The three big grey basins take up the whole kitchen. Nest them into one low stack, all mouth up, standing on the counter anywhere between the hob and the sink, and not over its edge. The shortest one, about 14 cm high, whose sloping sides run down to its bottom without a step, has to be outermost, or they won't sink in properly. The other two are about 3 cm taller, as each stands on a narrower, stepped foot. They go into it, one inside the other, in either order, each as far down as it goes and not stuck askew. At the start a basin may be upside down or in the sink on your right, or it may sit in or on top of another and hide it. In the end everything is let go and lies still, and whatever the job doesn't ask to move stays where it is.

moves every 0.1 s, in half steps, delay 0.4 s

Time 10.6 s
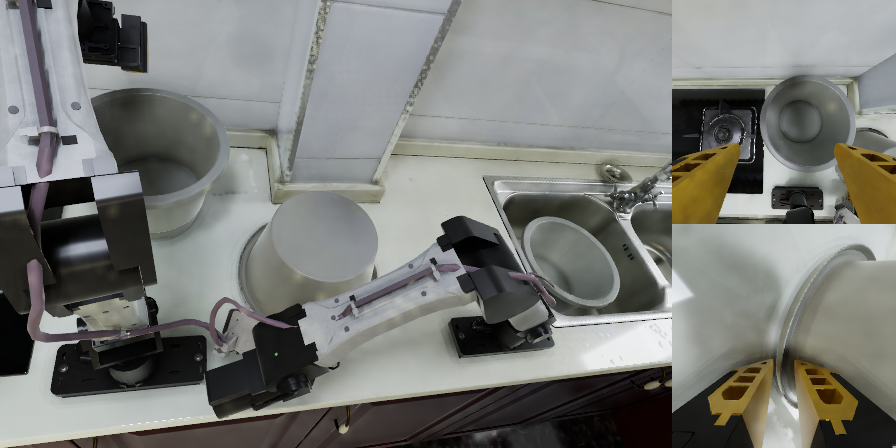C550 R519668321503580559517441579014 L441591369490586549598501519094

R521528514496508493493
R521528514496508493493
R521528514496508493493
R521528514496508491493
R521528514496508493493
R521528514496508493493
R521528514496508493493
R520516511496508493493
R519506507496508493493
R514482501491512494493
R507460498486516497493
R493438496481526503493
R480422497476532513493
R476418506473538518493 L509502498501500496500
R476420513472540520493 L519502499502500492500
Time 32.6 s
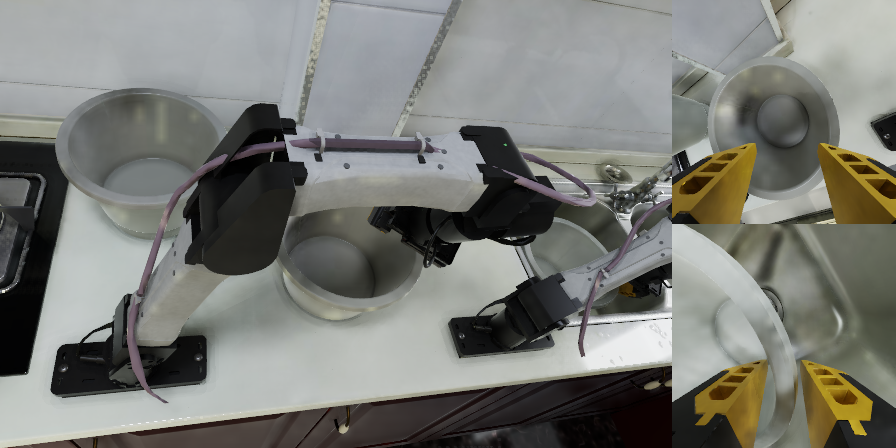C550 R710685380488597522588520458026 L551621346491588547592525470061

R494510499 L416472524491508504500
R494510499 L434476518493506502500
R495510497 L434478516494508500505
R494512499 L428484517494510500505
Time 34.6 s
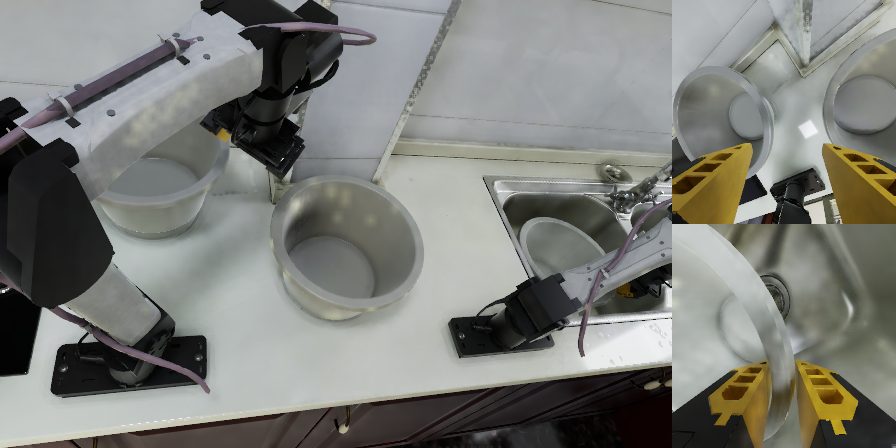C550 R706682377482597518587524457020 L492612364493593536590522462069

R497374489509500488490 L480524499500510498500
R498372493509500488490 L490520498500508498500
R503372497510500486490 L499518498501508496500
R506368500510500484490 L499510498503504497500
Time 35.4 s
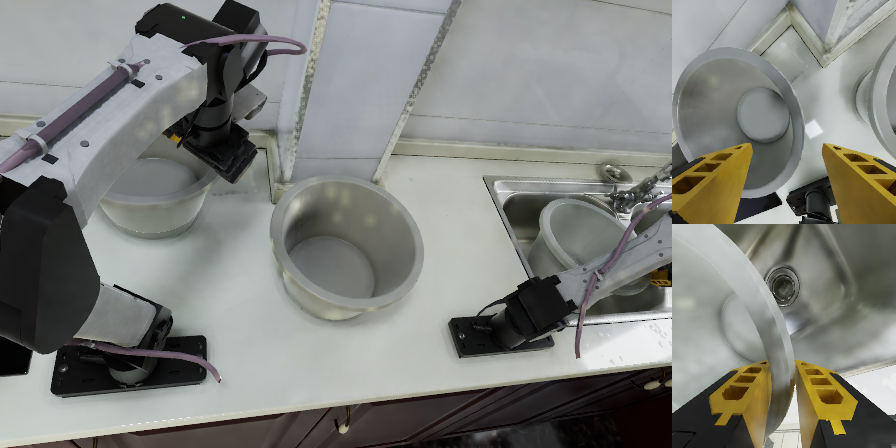C550 R702655369481597517587525457020 L479619366494593537588522458069

R503416505507500487490
R501418504507500487490
R501422504509500488490
R499428504509500488490
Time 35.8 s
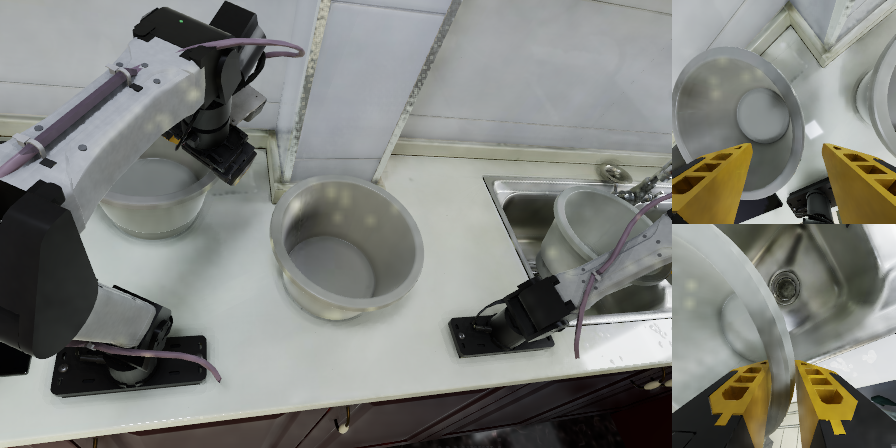C550 R702644368482597518587524457020 L479620365495593537588522458069

R499432504509500488490
R499434506509502488490
R497432505509502488490
R497432505507502487490
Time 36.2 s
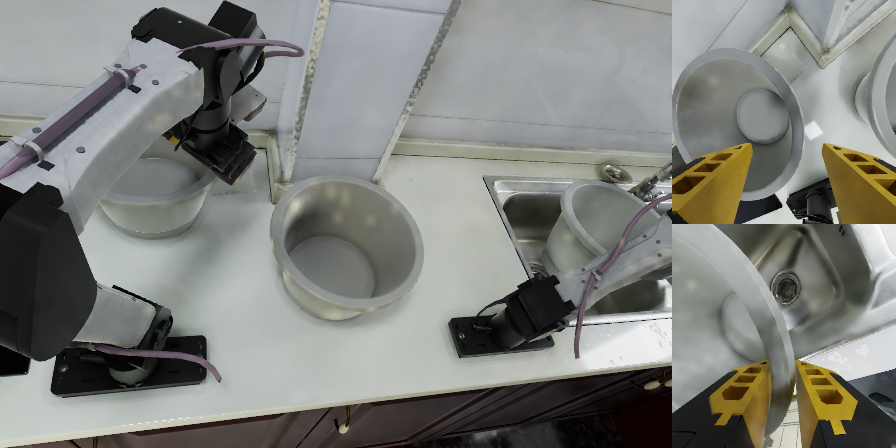C550 R702638368482597518587524458020 L479619365496592538588521458069

R497434505507502487490
R499440506509502488490
R497446505509502490490
R497448505507502489490
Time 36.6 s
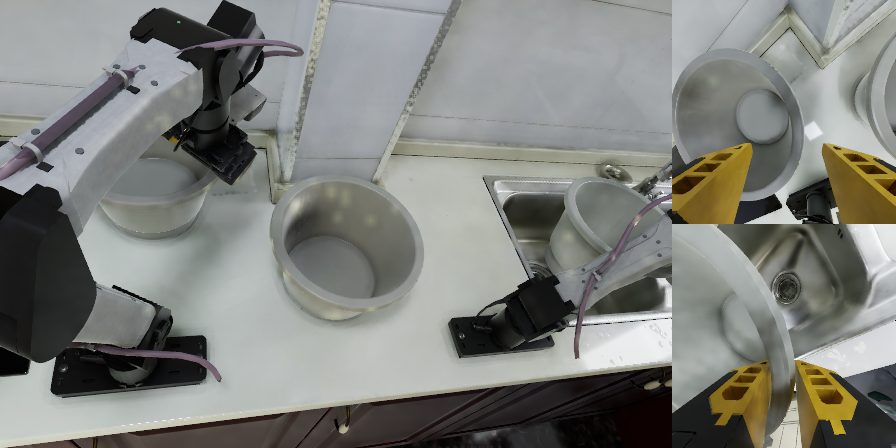C550 R701636368482597518587524458020 L479619365496592538588521458069

R497450505507502489490
R497452505509502490490
R497452505509502490490
R497452505507502489490
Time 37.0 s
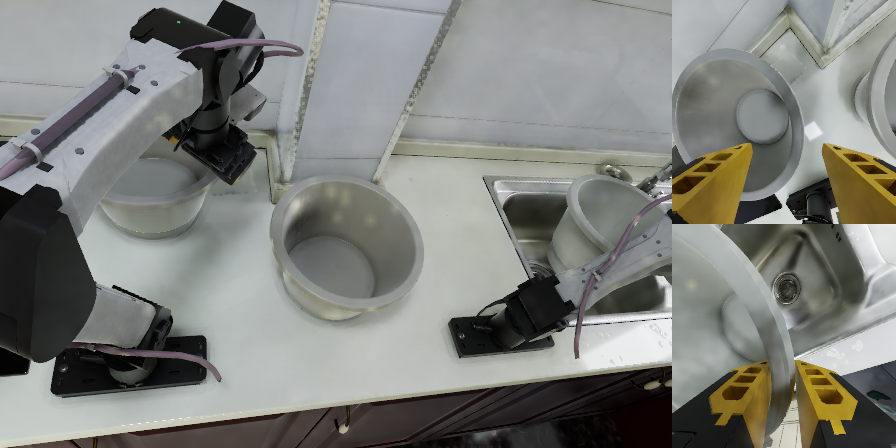C550 R702634368483597518588523458020 L479619365496592538588521458069

R497452505507502489490
R497452505509502490490
R497452505509502490490
R497452505509502490490
R497452505507502489490
R497452505507502489490
R497458505507502489490
R496464507506502493490
R497468505506502493490
R497470505506502493490
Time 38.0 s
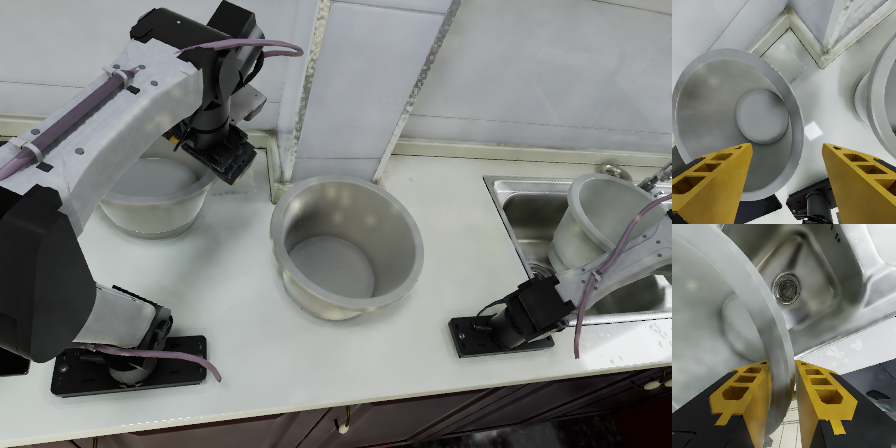C550 R702633368484597518588523458020 L479619365496592538588521458069

R497470505506502493490
R497470505506502493490
R497470505506502493490
R497470505506502493490
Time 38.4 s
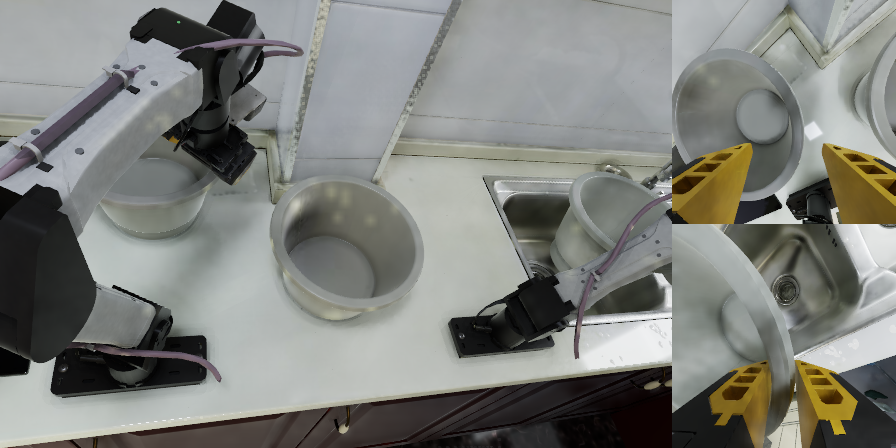C550 R702632368485597519588522458020 L479619365496592538588521458069

R497470505506502493490
R497474505505500495490
R499482506
R499492506
R499498506
R499500504
R499500506
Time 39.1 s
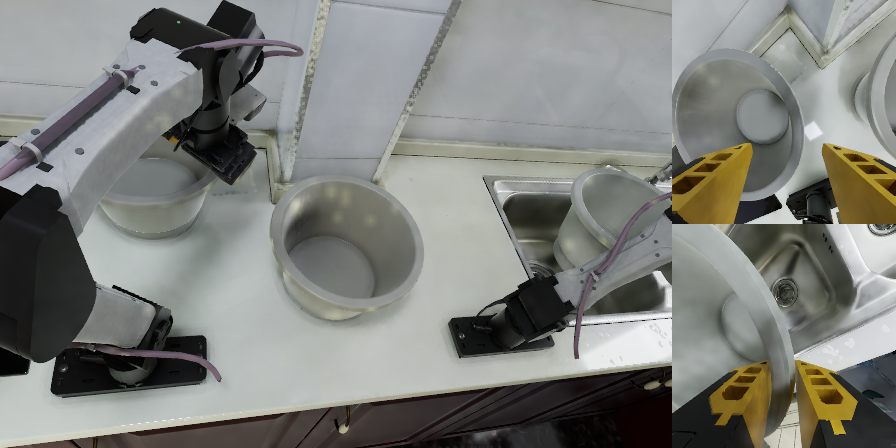C550 R701628368488597520589520458020 L479619365496592538588521458069

R490494508504504501490 L500510500
R481488510504508501490 L500518500
R454478517503516503490 L500542498498500501496
R433474522503522505490 L502558499
R418476529504524507490 L503562495498500501494
R414478532504526509490 L506556493
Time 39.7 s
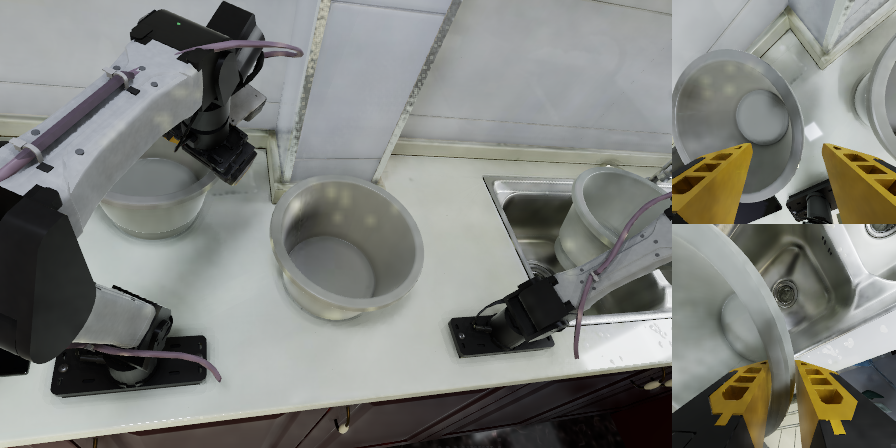C550 R701627368488597520588519458020 L479620366496592539588521458069

R420484531504528509490 L505548495
R419488527503528511490 L505536495
R417492527503528511490 L505526495
R416492524503526511490 L505518495
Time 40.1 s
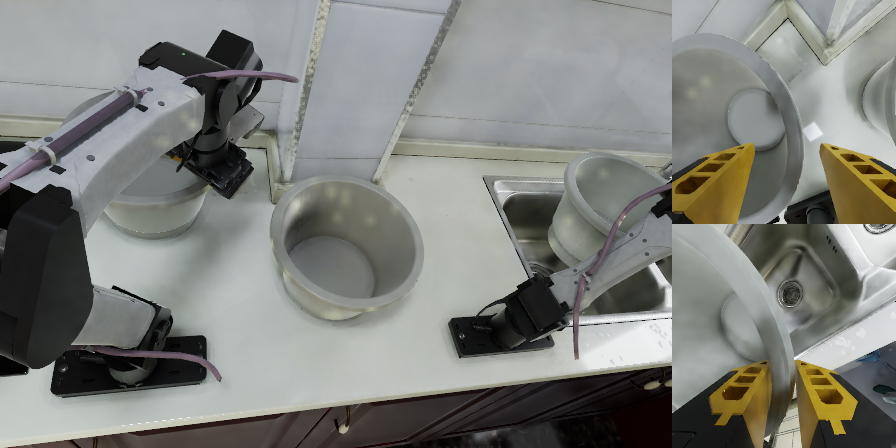C550 R691621370491597522585519450020 L479629366496592538588521458064

R416494522503526511490 L507510498
R415496520501528511490 L507506498
R417500518501526513490 L506502500
R416500514501528511490 L505502497500500500460
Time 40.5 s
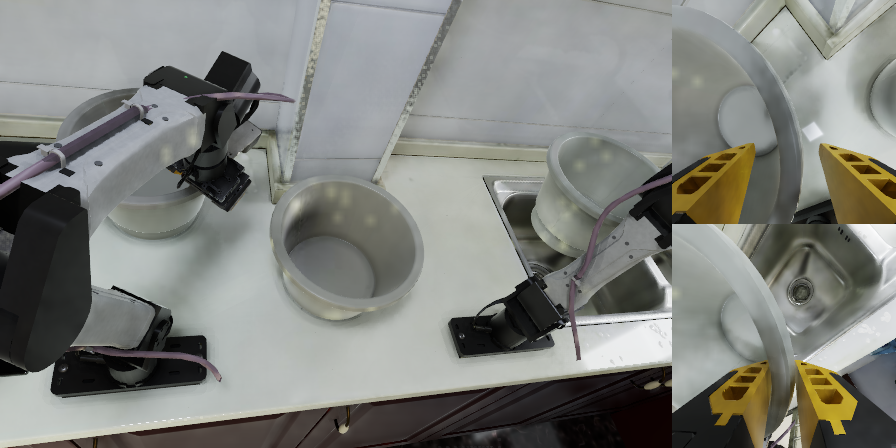C550 R678616373493597525578521441020 L479636366496592538588521458063

R417502510501528511490 L505502497500500500460
R418504508499528510490 L505502497500500500460
R419506504499528510490 L505502497500500500476
R419510500498530510490 L504502499500500500480
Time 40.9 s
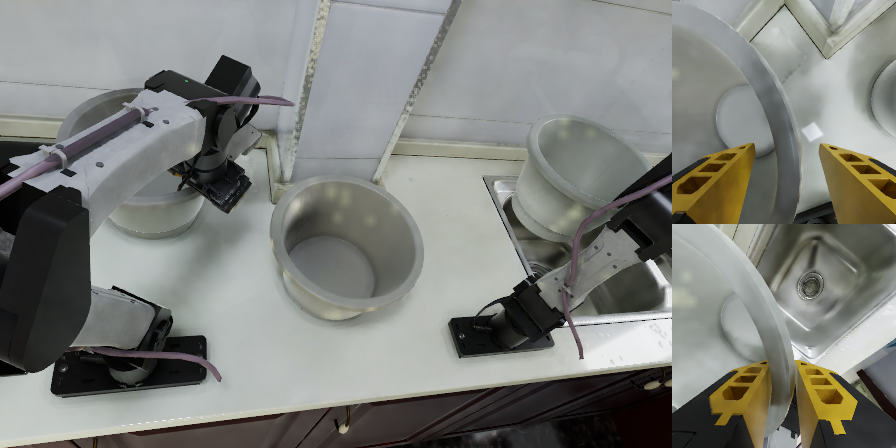C550 R663612375495596527571523434020 L479636366496592538588521458053

R425512496498530510490 L505504497500500500480
R426512492498532510490 L505504497500500500480
R426514490498532510490 L505504497
R438516491496530507490 L505506497
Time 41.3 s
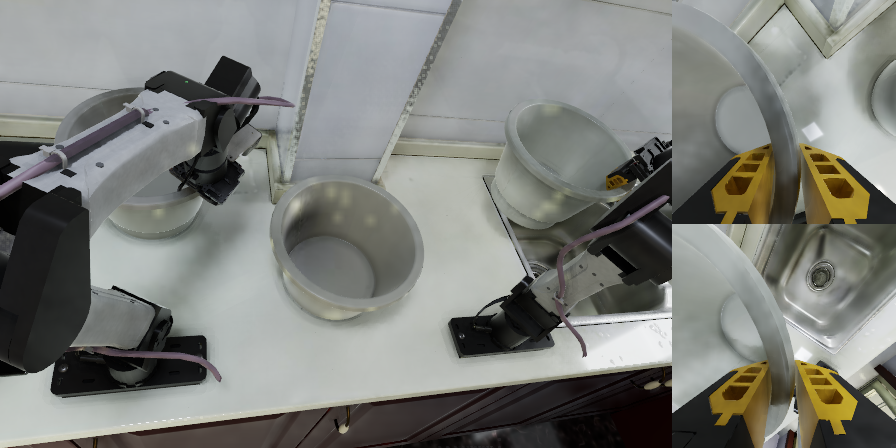C550 R648610375496595530564526428020 L479637366496592538588521458021

R447518491496530507490 L505492497
R451520490496530507490 L504480499
R467520494494526507490 L510450494500502498490
R482518499495524505490 L517420492502506499490
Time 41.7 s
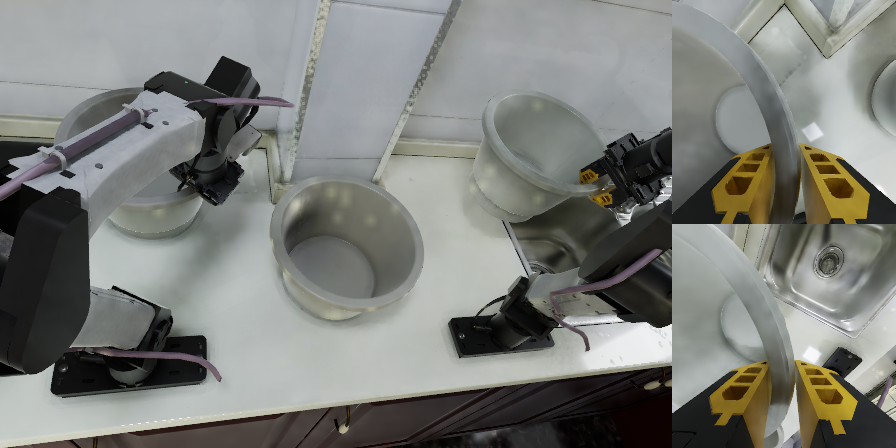C550 R634609373497594534557529423020 L479637365496592538588521458021

R499518504494520500490 L518420502507506496490
R505520505492514498490 L525406508516512496490
R510516509493510496490 L526402496517516498490
R512514511495506497490 L528392486518522501490
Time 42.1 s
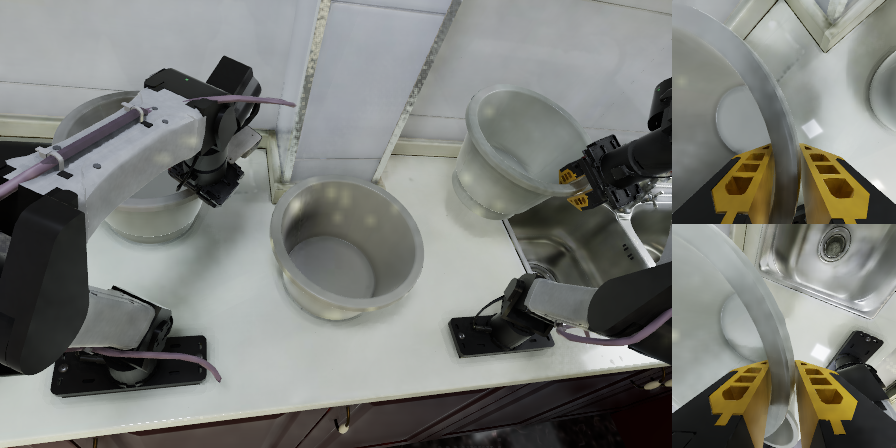C550 R624609370496593536549533419020 L479635363496594534588520456021

R512514511495504497490 L521410497519516499490
R512514511495502497490 L521414491521520499490
R510514511495502497490 L524416479518524501490
R510514511495502497490 L531404469518530501490
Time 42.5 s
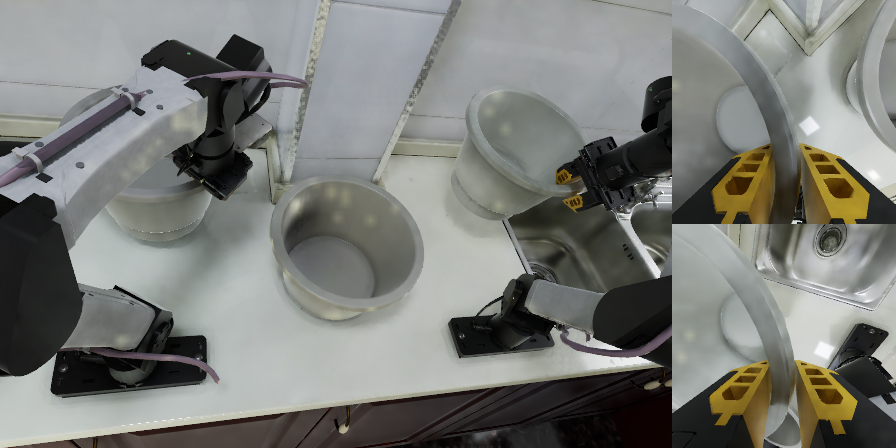C550 R623609369497594535544533416020 L483626359500594533585517451021

R510514511495502497490 L523414483521524499490
R512514511495502497490 L523416483521524497490
R512514511495502497490 L521418472519528499490
R510514511495502497490 L525410465521532499490
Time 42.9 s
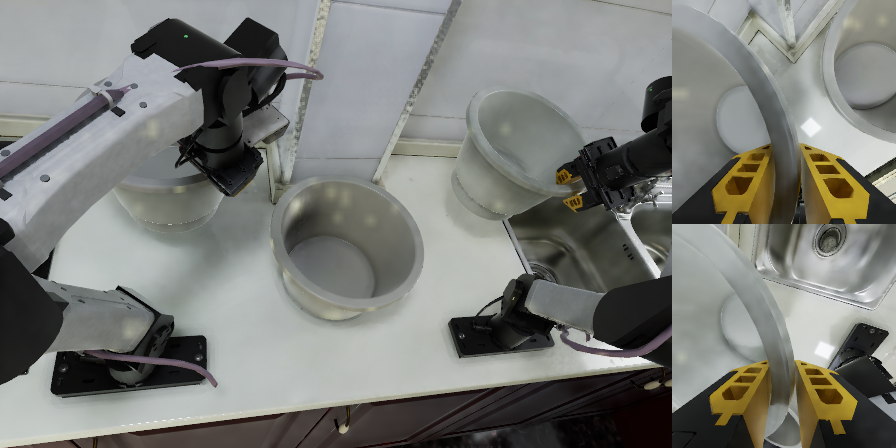C550 R623609369497594535544533416020 L488616355505593536579518442021

R510514511495502497490 L532408465522534495490
R510514511495502497490 L533416469522532495490
R512514511495502497490 L527428476519528497490
R512514511495502497490 L516444487517520498490
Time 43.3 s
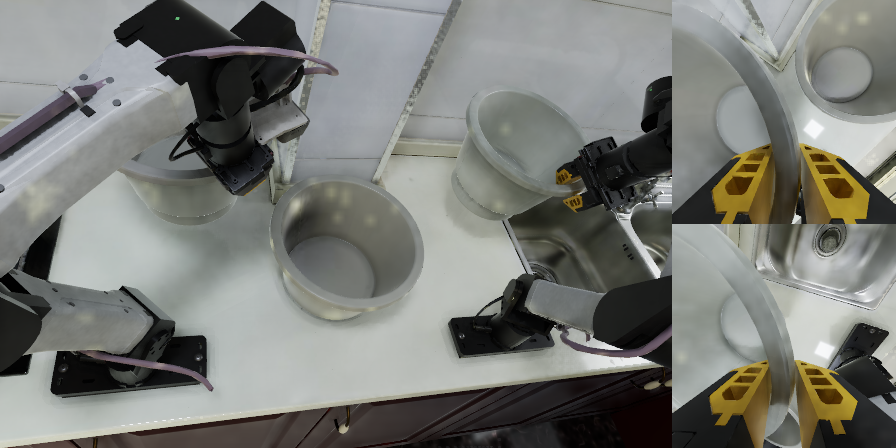C550 R623609369497594535544533416020 L493607349512592538570519432021

R510514511495502497490 L514452493517516498490
R510514511495502497490 L516458494515516500490
R510514511495502497490 L516458496515516500490
R510514511495502497490 L513460499515514500490
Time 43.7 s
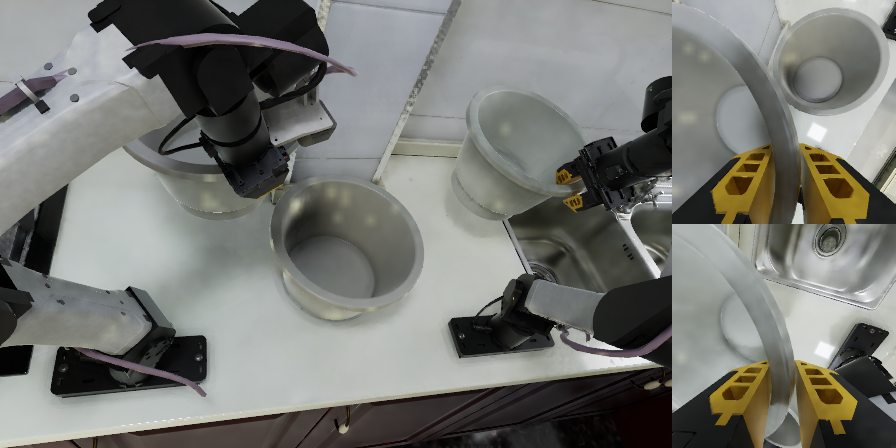C550 R623609369497594535544533416020 L499598342523589539558520421021

R510514511495502497490 L510464501515512500490
R512514511495502497490 L508466502515510500490
R512514511495502497490 L507468504513508499490
R510514511495502497490 L509468504513510499490
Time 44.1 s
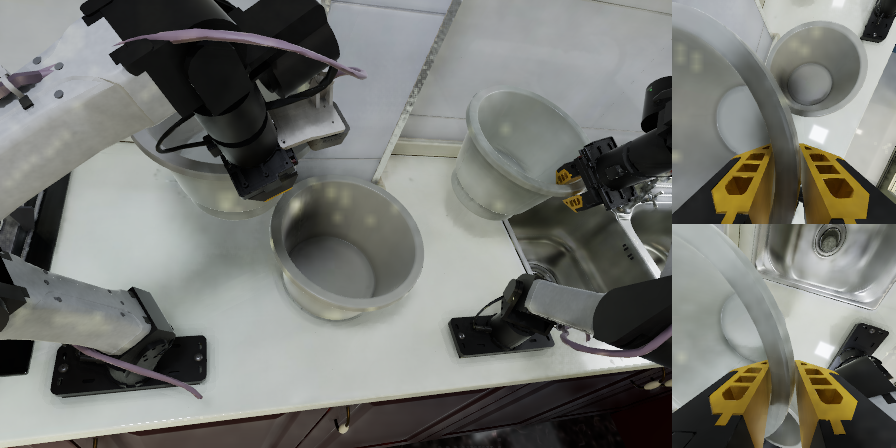C550 R623609369497594535544533416020 L502595339528588539551520417021

R510514511495502497490 L511468505513510499490
R510514511495502497490 L509470506512508501490
R512514511495502497490 L504470507513506499490
R512514511495502497490 L500472508513504499490
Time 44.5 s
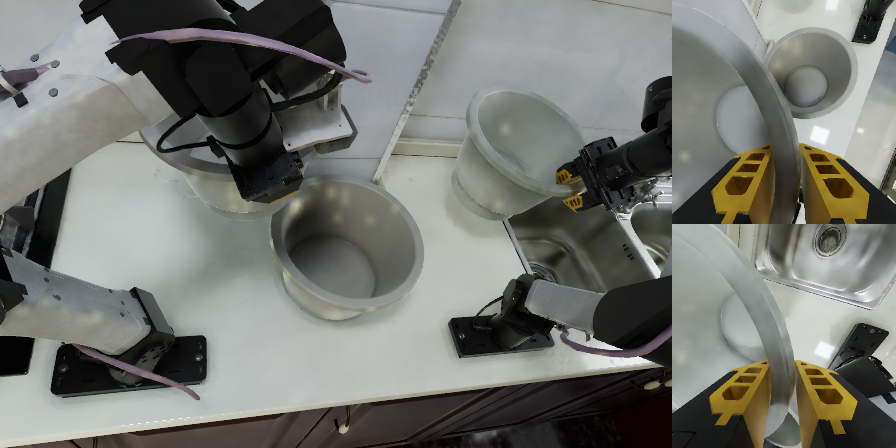C550 R623609369497594535544533416020 L504594338530587538548521415021

R510514511495502497490 L498472508513502499490
R510514511495500497490 L498472508513502499490
R510514511495502497490 L498474510513502499490
R510514511495502497490 L498472510513500499490
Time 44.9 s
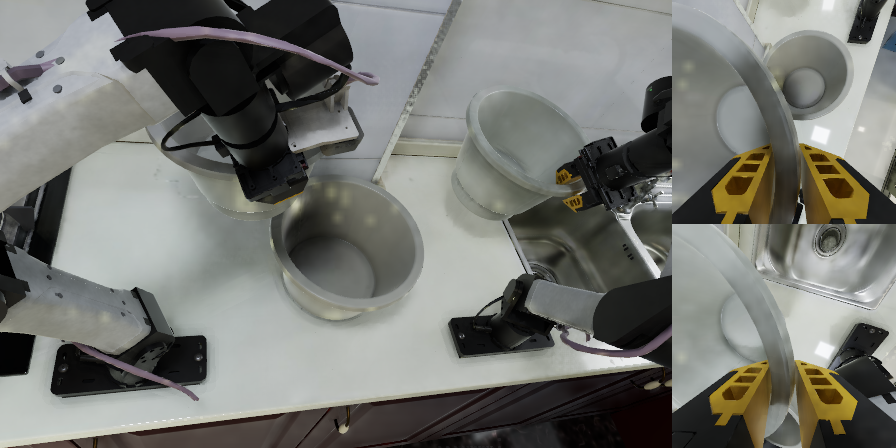C550 R623609369497594535544533416020 L506593338531587538545521413021

R510514511495502497490 L498472510513500499490
R512514511495502497490 L498474510513500499490
R512514511495502497490 L495472511513500499490
R510512511495502497490 L495474511513500499490
R510512511 L495472511513500499490
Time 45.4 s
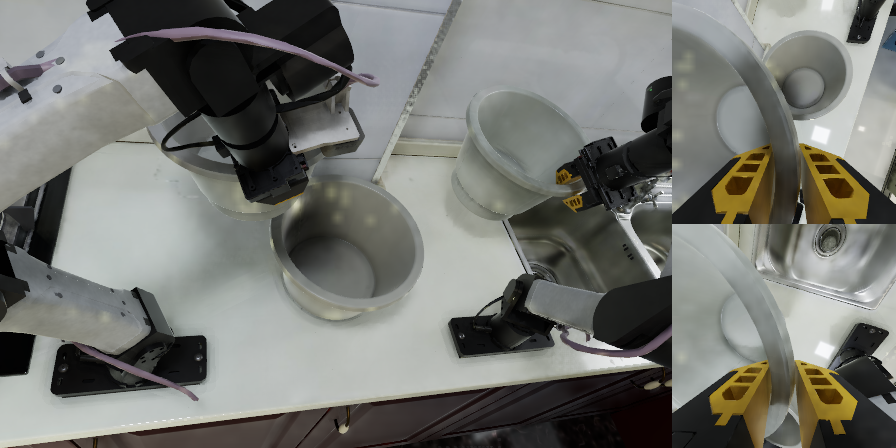C550 R623609369497594535544533416020 L506593337531587537544521413021

R510512511 L495474511513500499490
R510512511 L495474511513500499490
R510512511 L495474511513500499490
R510512511 L495474511513500499490
R510512511 L495474511513500499490
R510512511 L495476511510500501490
R506510508 L496482507508500500490
R505506503 L499492506
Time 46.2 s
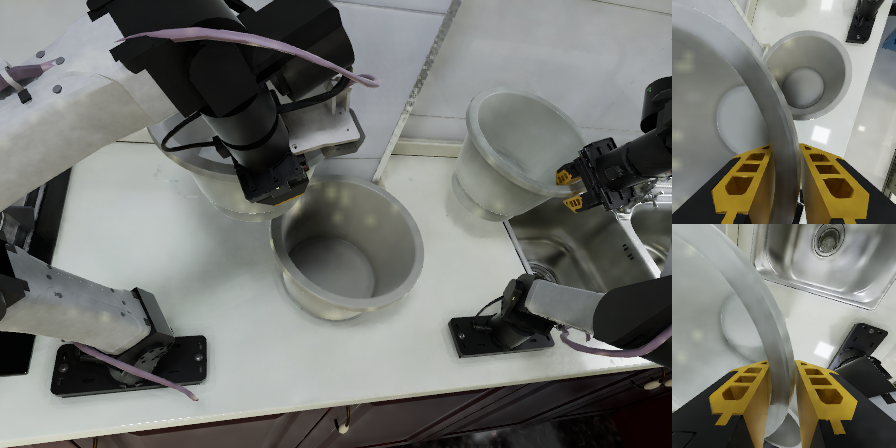C550 R623610369497594535543532416020 L506593337532587537544522413021

R501502502
hold
hold
hold
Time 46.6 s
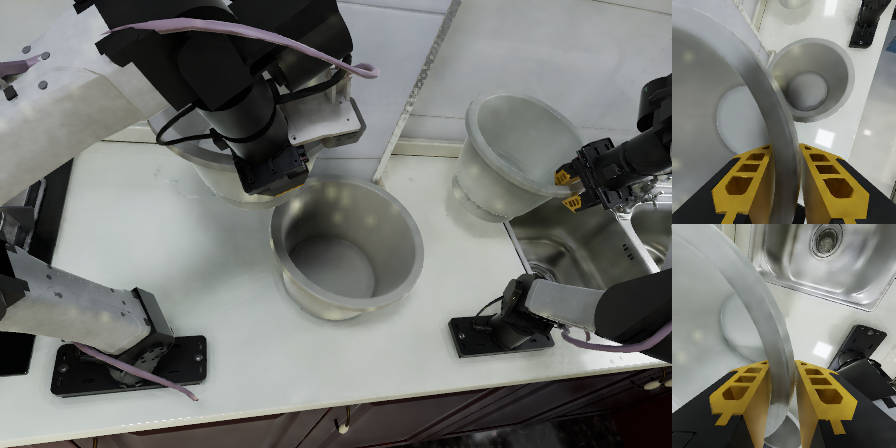C550 R624611370498594533543530415020 L506590338533585541544525414021

hold
hold
hold
hold
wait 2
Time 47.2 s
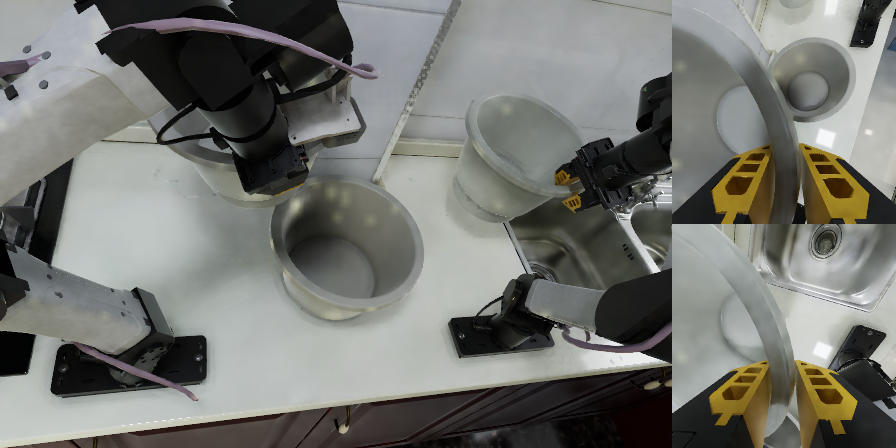C550 R624611371499594533543530415020 L506590339532585542544526414021

L504500491500504500490
L509500482500506500490
L530496464498516500490
L547494454498522500490
L567494457498522500490
L573498463495522503490
L573500471497518505490
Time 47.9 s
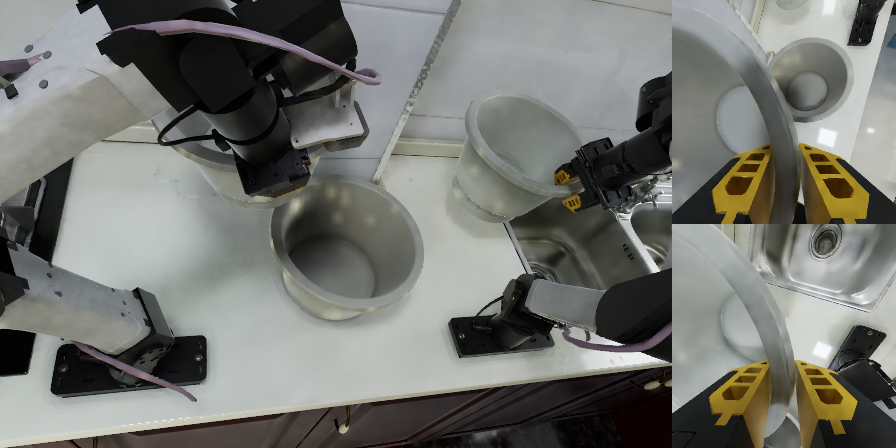C550 R624611371499594533543530415020 L507590337533585541540527412021

L574506475497516505490
L576512476497514505490
L577514480495512505490
L574530484495508505490
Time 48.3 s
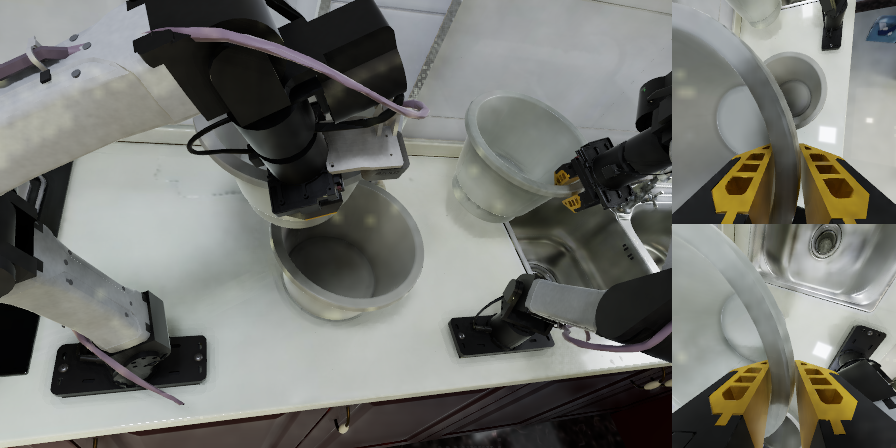C550 R624611371499594533543530415020 L518589330538586534525526407021

L566548486493504504490
L551552484493500504490
L534574488492494508490
L525592492491490510490
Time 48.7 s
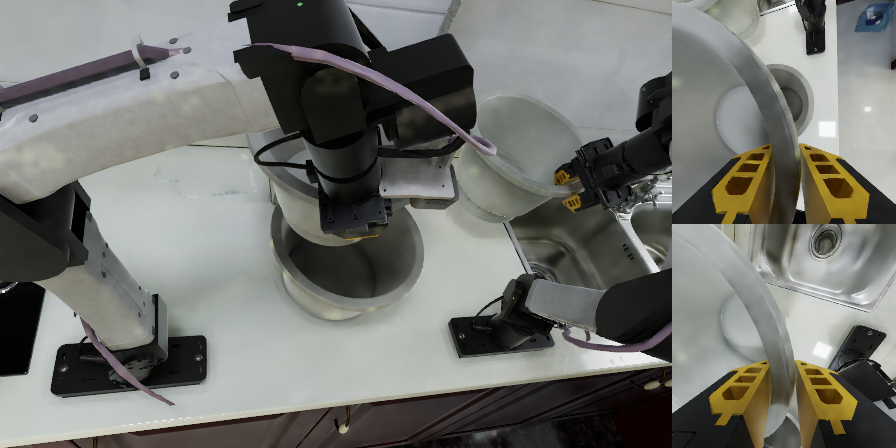C550 R624611371499594533543530415020 L531591326536589529514526404021

L520604495491486512490
L516606496491484512490
L511608499493482511490
L508606500493480511490
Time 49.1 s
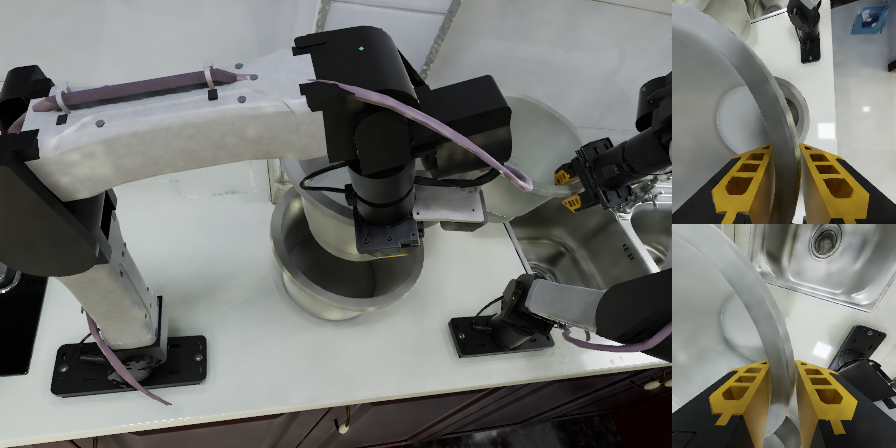C550 R624611371499594533543530415020 L540598325537589528513524404021

L500580498496484509490
L498576500496486509490
L498572500496488507490
L498576500498488508490
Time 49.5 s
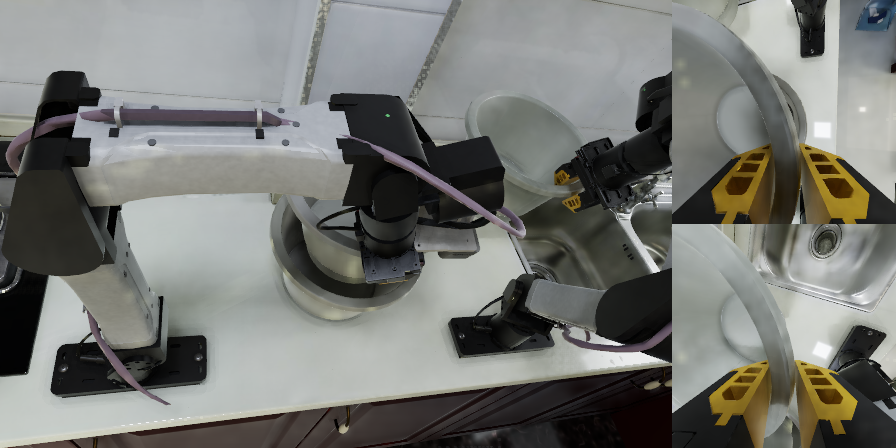C550 R624611371499594533543530415020 L545612326533591527518522404021

L492574498498488510490
L490564498498490510490
L488554497498492508490
L490548498499494506490
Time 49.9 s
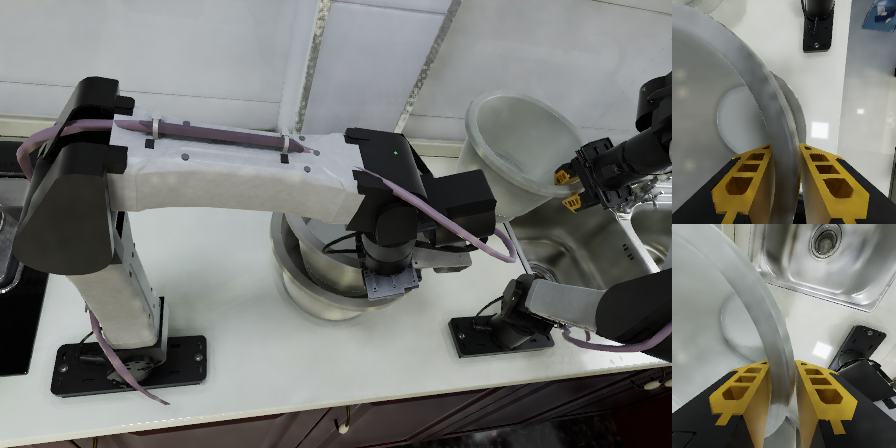C550 R624611371499594533543530415020 L547622326530591527523520405021

L488544497499494506490
L486544497498494508490
L488540497498496508490
L486540497498496508490
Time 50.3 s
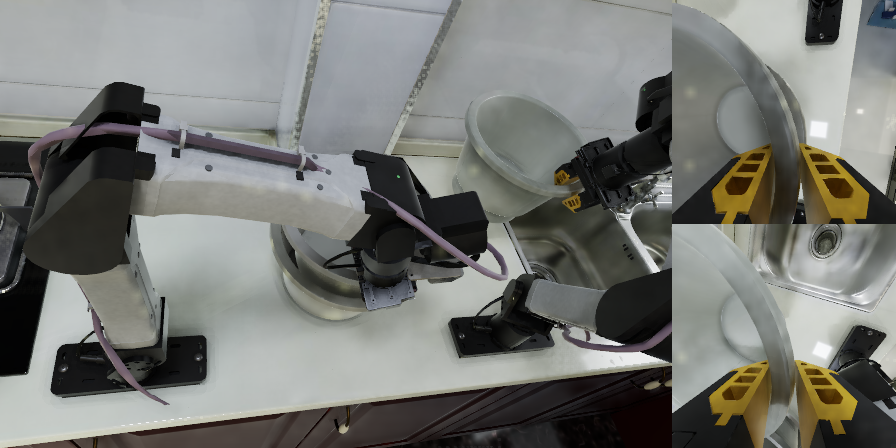C550 R624611371499594533543530415020 L548628326528592527526520405021

L486542497499496506490
L486536497499496506490
L486530497499496506490
L486524497499496506490
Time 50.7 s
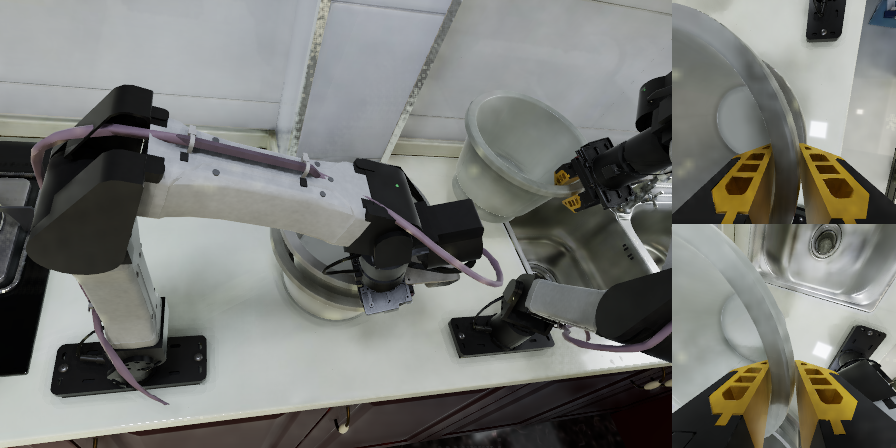C550 R624611371499594533543530415020 L548631326528592527527520406021

L486524497499496506490
L486524497499498506490
L486524497499498506490
L486524497499498506490
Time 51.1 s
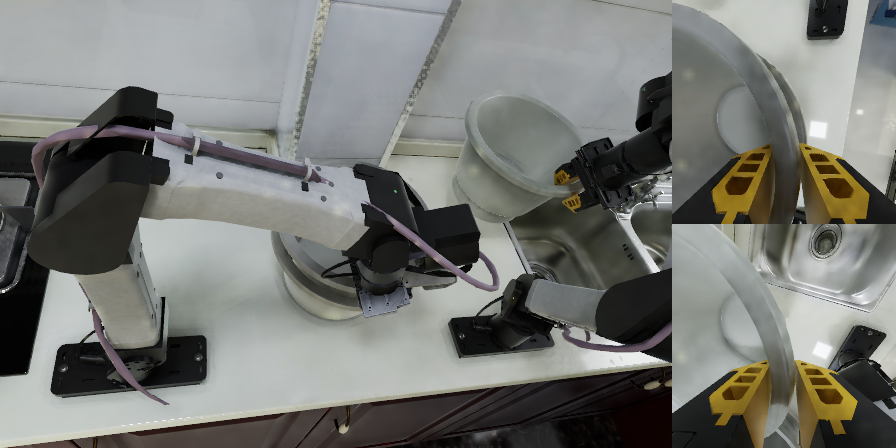C550 R624611371499594533543530415020 L548633327528592527527520406021

L486524497499496506490
L486524497499496506490
L488520497499498506490
L490516498
L490516498
L490516498
L490516498
L490516498
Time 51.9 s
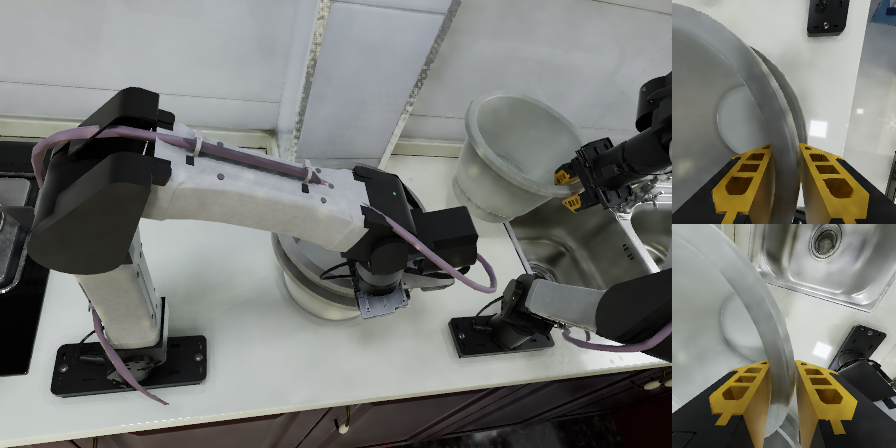C550 R624611371499594533543530415020 L547634326527592527527520406021

L492516498
L492514498
L492512498
L493512496
L492512498
L492512498
L492512498
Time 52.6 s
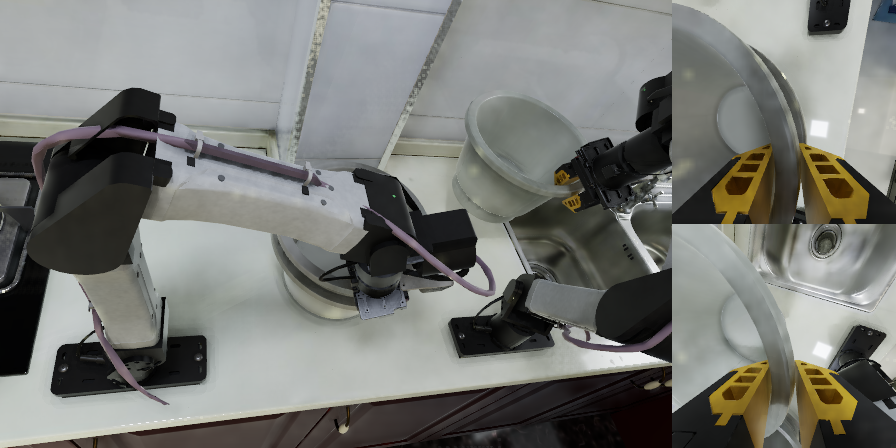C550 R624611371499594533543530415020 L547635326527592528527521406021

L492512498
L492512498
L495510497
L495508495
L495508495
R495496497504498501490 L495508495498498501532
R489492493508496500490 L495506495498498501532
R475480485516492500490 L498504493496498501524
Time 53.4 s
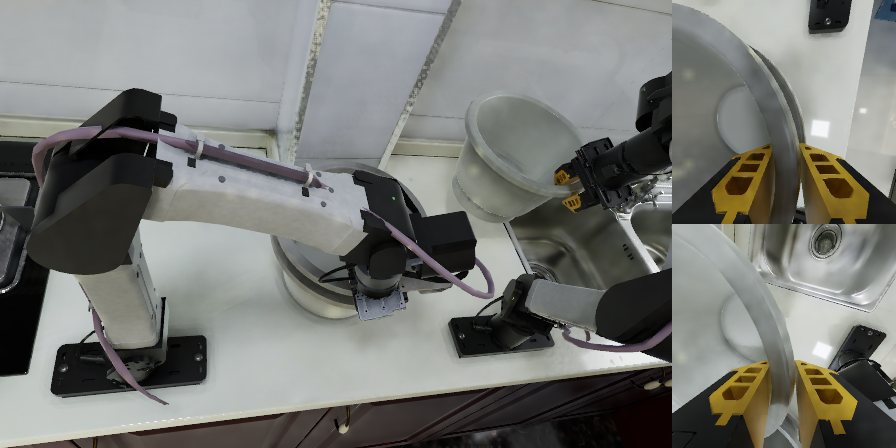C550 R624611371499594533543530415020 L547635326526592528527521406021

R460468478524488502490 L499506489491500502500
R450454469532482504490 L497490487492500500500
R443448463535480507490 L496478484492502500500
R439440462535474509490 L492444482492500498506
R442434461532470510490 L495410480493500494506
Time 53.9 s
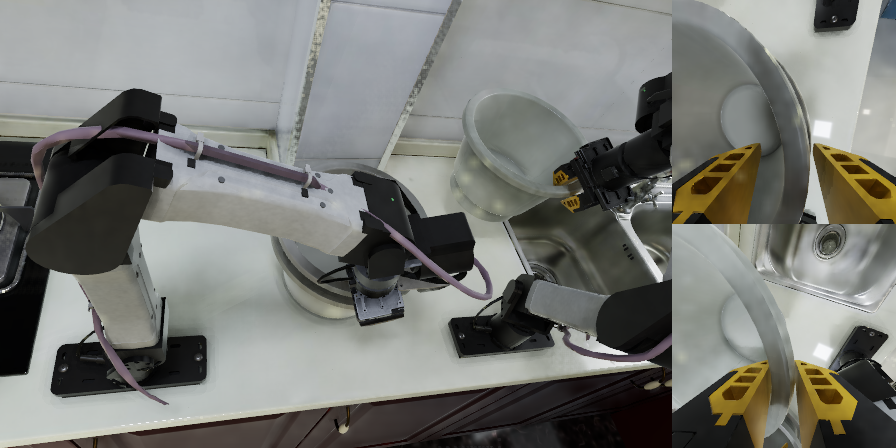C550 R622610370498593537547533418020 L546635327525592531528524407051

R453432465528472511490 L493392488493494486506
R464438472522476510490 L483392496494488482500
R473448477516480508490 L477404502494486482500
R475452477515480508490 L466418514495480480500
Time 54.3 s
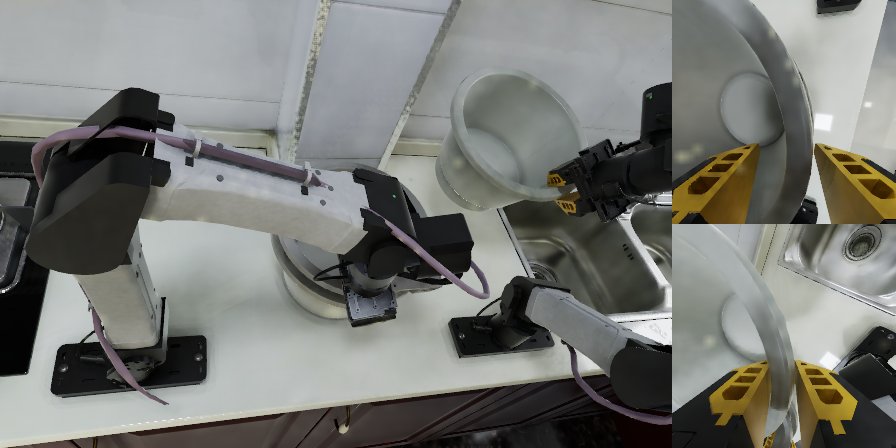C550 R612603364489585552558548434020 L542634327518594530527524407055

R478454480515480508490 L454430528494474482500
R476454480515478508490 L442434535494472484500
R485464484511486507490 L466446520494480484500
R481466485509482506490 L464450520494480482500
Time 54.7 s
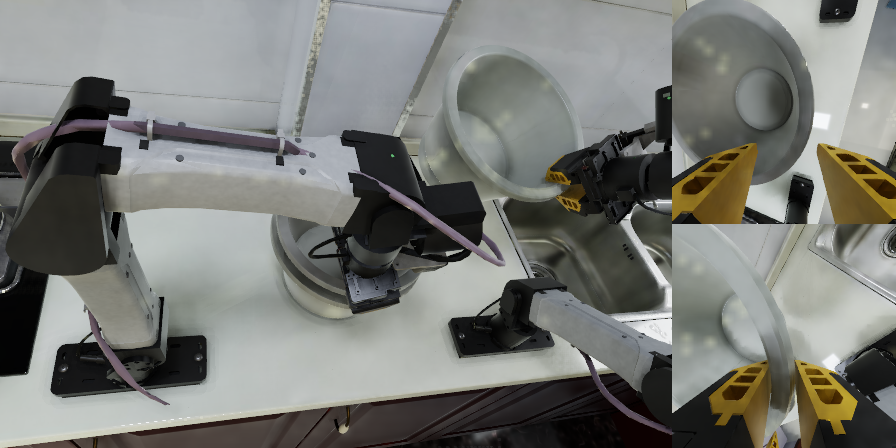C550 R605596359476579556566556450020 L537621327519594530532523408059

R477468484509480506490 L451452521494476484500
R469464482508474508490 L435448527494470484500
R476470488507482506490 L457454514494480484500
R474470489504482507490 L459454514494480482500
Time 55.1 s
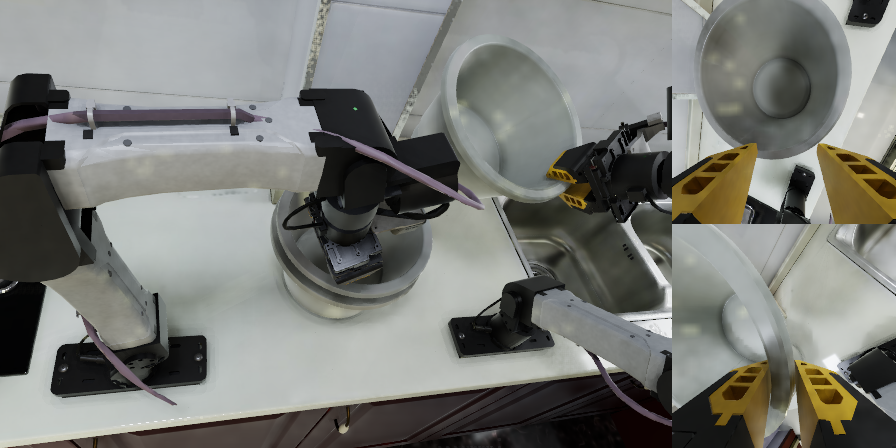C550 R602592357468576556570559460020 L528615333517593532545522413059

R471472491505482505490 L450454516494476484500
R468468494505482505490 L439450520494472482500
R466470498505482505490 L439448522497470479500
R463470501503484505490 L437450521499468479500
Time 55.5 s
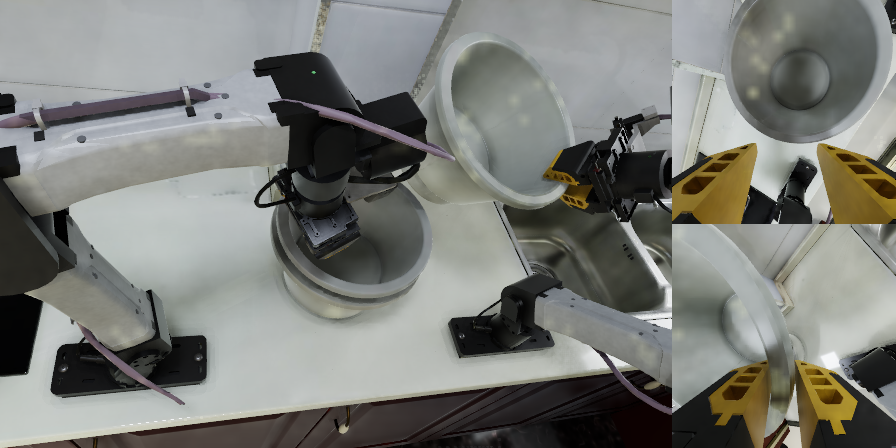C550 R597590354458575551574561472020 L519611338514593534557520421059

R465472501503486505490 L442456516498472483500
R455476497501480502490 L442456516501472482500
R448478493500478500490 L439458520502470482500
R454480495498480500490 L449460514504476483500
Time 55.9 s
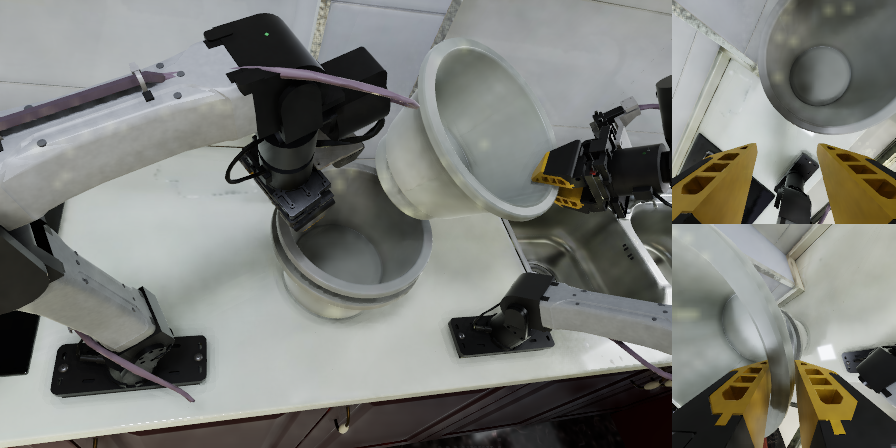C550 R591589351449576541578561485020 L507607344510593535572518432059

R453494497497484495490 L447462514506476483500
R451506496496484493490 L442462516506474483500
R458506494495486495490 L453466513506478485500
R463526499494492490490 L458466512508480484500
